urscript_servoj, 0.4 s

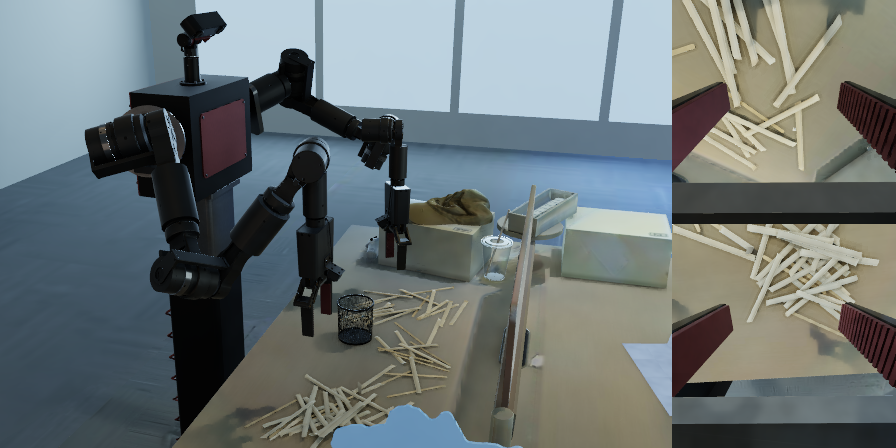R joints -69 60 127 -110 45 143 16, 446 -434 181, 0 2 -100, -1 -100 -2, 86. L joints 17 82 -38 -73 -65 97 69, 459 96 104, 1 -5 -100, -56 83 -5, 86. Camera 943 -1675 885, -32 88 -34, 94 35 0
servoj([-1.2066, 1.0556, 2.2104, -1.9213, 0.7927, 2.4877, 0.2790]) # right
rq_move(0) # right
servoj([0.2933, 1.4280, -0.6600, -1.2668, -1.1289, 1.6981, 1.2123]) # left
rq_move(0) # left

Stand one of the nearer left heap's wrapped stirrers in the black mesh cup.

servoj([0.3870, 1.4697, -0.6578, -1.2967, -1.0502, 1.6960, 1.5462]) # left
